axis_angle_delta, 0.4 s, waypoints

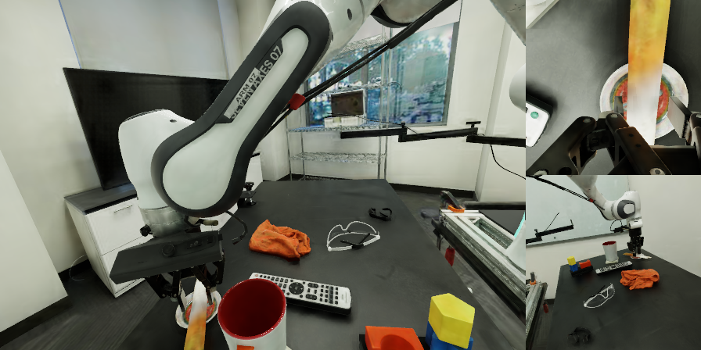R 668 191 31, -1 0 -100, 90 43 -1, 47. Camera 425 455 360, 28 -92 -28, -96 -25 -12

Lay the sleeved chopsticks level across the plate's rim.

position: 0.0 0.0 9.4; rotation: 0.24 -0.93 -0.27 0.6; gripper: 8.7
